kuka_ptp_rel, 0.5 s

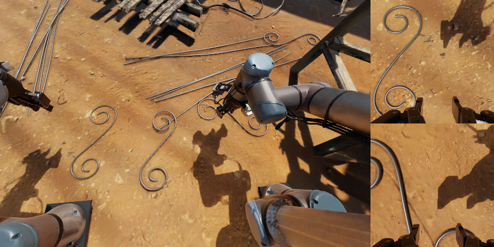R joints 95 -86 129 -132 -90 -15, 402 -253 70, 0 0 -100, -35 94 0, 55. L joints 82 -96 122 -116 -90 -1, 421 492 174, 0 0 -100, 11 99 0, 45. Camera 117 -8 673, 38 -7 -92, -8 -100 4

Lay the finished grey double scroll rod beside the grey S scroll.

R: PTP_REL {A1 -3.34, A2 1.18, A3 0.31, A4 -1.79, A5 -0.02, A6 -8.15}
R: GRIP(55.3)
L: PTP_REL {A1 0.09, A2 0.06, A3 -0.13, A4 0.09, A5 0.02, A6 -0.09}
L: GRIP(44.9)
